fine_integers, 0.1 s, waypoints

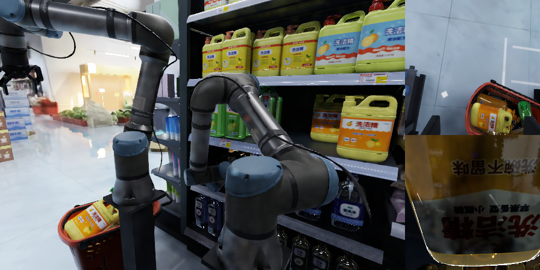R 648 91 201, 92 -12 38, 13 99 0, 36. L -184 667 530, 7 36 -93, 99 10 12, 88. Camera -396 -396 538, 77 60 -21, 61 -79 0
64843,9078,20068,766,11785,-1189,3633,-18413,66719,53037,-19358,-21834,-4779,8758

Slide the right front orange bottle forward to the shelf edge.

63734,9325,19902,713,11834,-1168,0,-18478,66687,53029,-19460,-21793,-4746,8760
